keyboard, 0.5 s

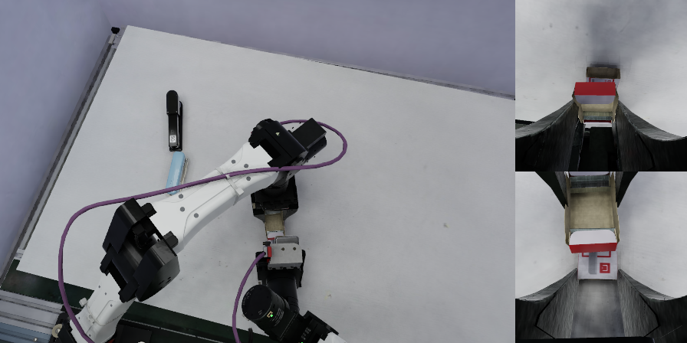R 45 744 94, -3 43 90, 100 -1 4, 43. L 36 701 165, 1 100 -5, 100 0 10, 39. Camera 763, 0 94 35, 100 0 0

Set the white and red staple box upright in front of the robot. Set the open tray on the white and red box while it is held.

R> x6 L> a1 w1 x7
